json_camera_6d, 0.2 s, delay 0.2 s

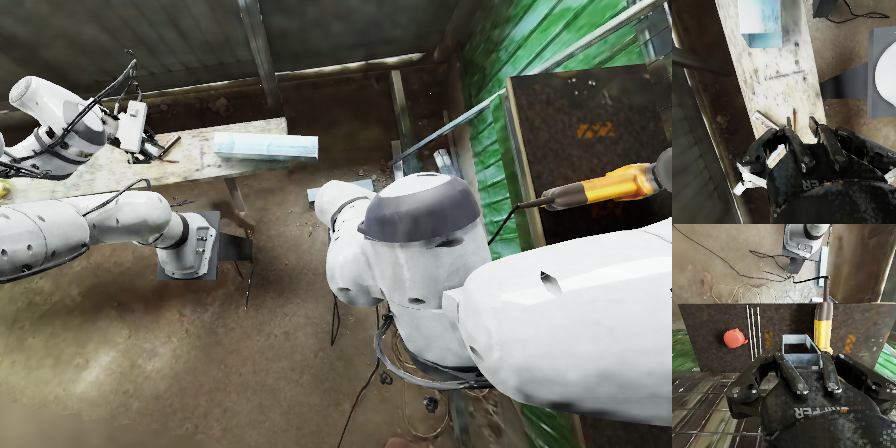R 521 29 344, -1 14 99, -14 -98 14, 51. L -588 -235 887, 20 14 97, -6 99 -13, 36. Camera 936, 1 -13 -99
{"right": {"position": [0.521, 0.029, 0.344], "rotation": [-0.990, 0.137, -0.029, -0.139, -0.980, 0.141], "gripper": 0.051}, "left": {"position": [-0.588, -0.235, 0.887], "rotation": [0.977, 0.037, -0.209, -0.064, 0.990, -0.127], "gripper": 0.036}}

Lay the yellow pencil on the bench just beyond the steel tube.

{"right": {"position": [0.530, 0.035, 0.344], "rotation": [-0.989, 0.144, -0.031, -0.147, -0.981, 0.130], "gripper": 0.011}, "left": {"position": [-0.597, -0.231, 0.886], "rotation": [0.976, 0.036, -0.216, -0.065, 0.989, -0.130], "gripper": 0.037}}
